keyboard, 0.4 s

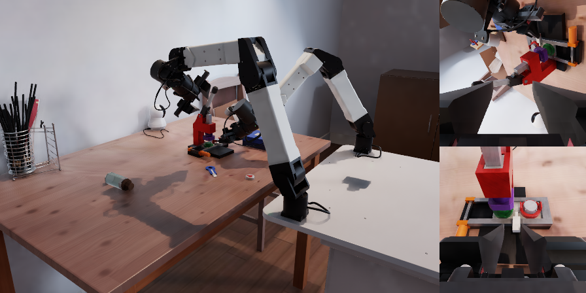R 15 452 1367, -65 57 50, 63 4 77, 24. L -57 275 1227, 36 54 76, -60 76 -26, 44. Camera 502, 0 33 94, 100 -1 0

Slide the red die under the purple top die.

R> a5 f6 w5 l1
